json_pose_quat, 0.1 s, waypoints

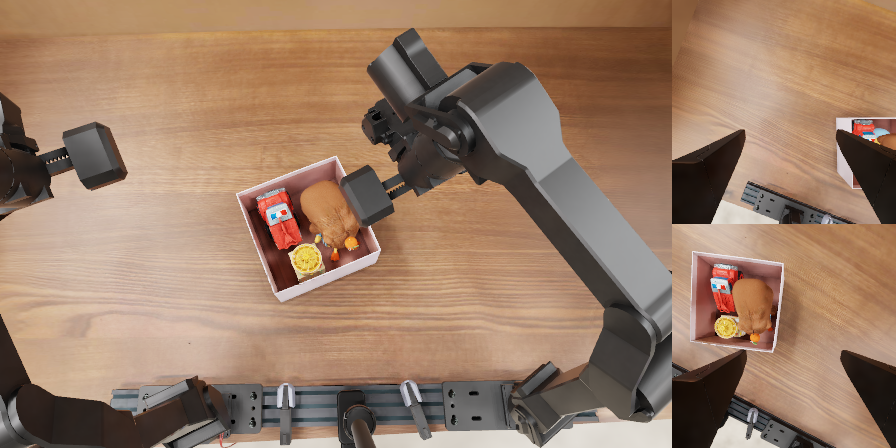R 297 -45 254, 18 12 -98, 48 -88 -3, 86. L 282 370 311, 34 14 -93, 35 -94 -1, 85. Camera 71 51 787, 31 -1 -95, -3 -100 0
{"right": {"position": [0.297, -0.045, 0.254], "rotation": [0.039, -0.964, -0.243, -0.102], "gripper": 0.086}, "left": {"position": [0.282, 0.370, 0.311], "rotation": [0.039, -0.967, -0.175, -0.181], "gripper": 0.085}}

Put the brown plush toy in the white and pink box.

{"right": {"position": [0.293, -0.074, 0.274], "rotation": [0.037, -0.961, -0.244, -0.127]}, "left": {"rotation": [0.042, -0.966, -0.177, -0.183], "gripper": 0.086}}
